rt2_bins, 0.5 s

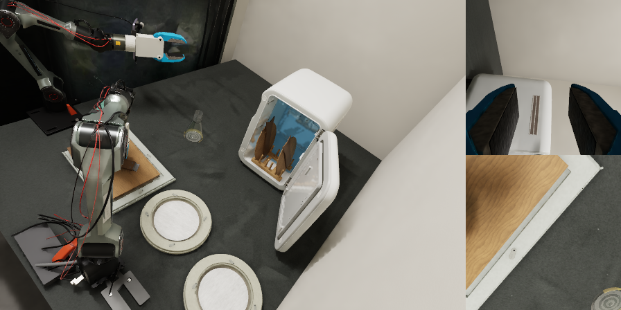R 135 -23 50, 3 6 -100, 60 79 7, 38. L 460 253 322, 97 -23 2, 1 12 99, 49. Camera -44 -707 863, 52 50 -69, 83 -50 27

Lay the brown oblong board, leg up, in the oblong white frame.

0 139 132 125 128 126 128 222 128 128 128 128 128 128 174
